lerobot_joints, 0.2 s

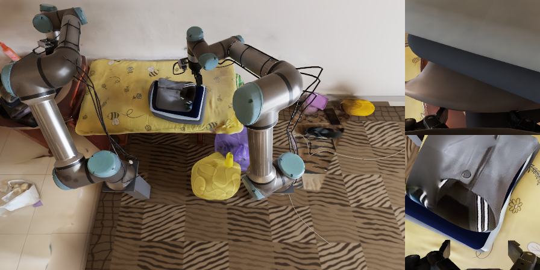R joints 118 -64 87 -113 -90 99, 515 19 203, 1 1 -100, 95 31 1, 88. L joints 106 -46 55 -75 -72 34, 583 797 208, -46 19 -87, 38 93 1, 87. Camera -277 -23 1168, 42 0 -91, 1 -100 0
{"right_j1.pos": 117.6, "right_j2.pos": -64.0, "right_j3.pos": 86.5, "right_j4.pos": -112.9, "right_j5.pos": -89.9, "right_j6.pos": 99.4, "right_grip.pos": 100, "left_j1.pos": 106.5, "left_j2.pos": -45.6, "left_j3.pos": 54.7, "left_j4.pos": -74.9, "left_j5.pos": -71.7, "left_j6.pos": 34.4, "left_grip.pos": 99}

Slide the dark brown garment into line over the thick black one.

{"right_j1.pos": 117.6, "right_j2.pos": -64.0, "right_j3.pos": 86.5, "right_j4.pos": -112.9, "right_j5.pos": -89.9, "right_j6.pos": 99.4, "right_grip.pos": 100, "left_j1.pos": 106.7, "left_j2.pos": -46.0, "left_j3.pos": 55.3, "left_j4.pos": -75.2, "left_j5.pos": -71.6, "left_j6.pos": 34.6, "left_grip.pos": 100}
